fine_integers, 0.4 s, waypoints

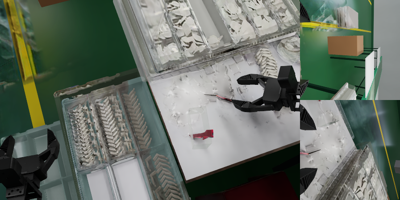R 432 -388 98, 55 66 -52, 77 -64 1, 69. L 474 223 187, 95 -15 -28, -15 -99 2, 94. Camera 136 -1 969, 38 -13 -92, -32 -95 0
43226,-38769,9842,-21924,-10423,-12442,6949,47405,22265,18691,24208,-1646,18210,9440

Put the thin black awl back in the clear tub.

43528,-40156,4436,-21332,-9348,-13600,6996,47405,22265,18691,24208,-1646,18210,9440
